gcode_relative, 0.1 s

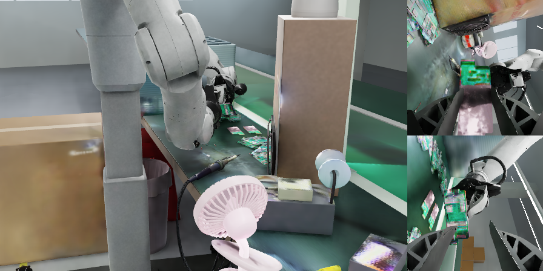R 262 44 140, 50 87 -1, 1 1 100, 47. L 292 91 113, -24 -95 -18, -25 -11 96, 38. Camera -35 -1157 450, 20 93 -31, 98 -21 0

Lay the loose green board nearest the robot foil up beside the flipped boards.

T1 G91 G1 X-0.9 Y-1.5 Z1.5 A0.0 B0.0 C0.0 S47.0
T2 G91 G1 X0.9 Y2.1 Z-0.7 A0.7 B-1.3 C-0.7 S27.0
